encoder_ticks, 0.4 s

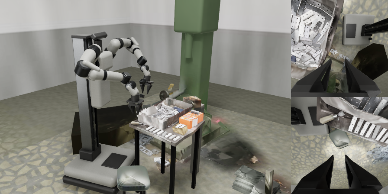R joints -53 68 -68 -131 -5 54 -61, 358 -187 143, 1 2 -100, 100 -3 1, 31. L joints -54 82 -69 -142 10 43 -53, 290 169 166, -5 -22 -97, -100 -2 5, 37. Camera 985 -1639 832, -34 88 -34, 93 36 0
1441,2825,1275,553,1995,2662,1355,31,1438,2983,1267,428,2159,2536,1442,37

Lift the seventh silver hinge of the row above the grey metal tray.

1481,2708,1400,777,2050,2557,1345,30,1410,3074,1303,520,2361,2279,1455,37
